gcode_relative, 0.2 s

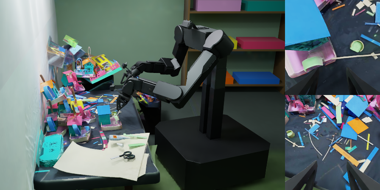R 398 -314 132, 76 6 -65, 8 -100 0, 53. L 509 -40 77, 42 -13 -90, -48 -87 -10, 49. Camera 990 1686 810, -32 -88 -34, -94 34 0

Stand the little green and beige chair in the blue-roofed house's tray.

T1 G91 G1 X0.0 Y0.0 Z0.0 A0.0 B0.0 C0.0 S54.1
T2 G91 G1 X-6.5 Y-42.4 Z-7.2 A1.2 B-0.9 C-3.7 S50.1
